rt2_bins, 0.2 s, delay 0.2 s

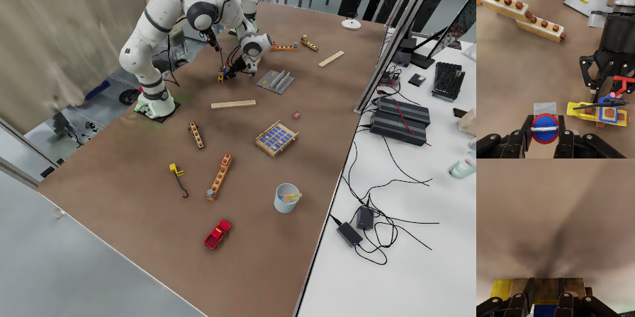R 171 -96 20, -66 -26 -71, 37 -93 0, 31. L 68 -27 154, 38 24 -89, 53 -85 0, 32. Camera 850 -1135 850, -29 50 -82, 87 49 -1

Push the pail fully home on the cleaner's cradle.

0 128 128 128 128 128 128 163 128 116 116 128 128 121 255
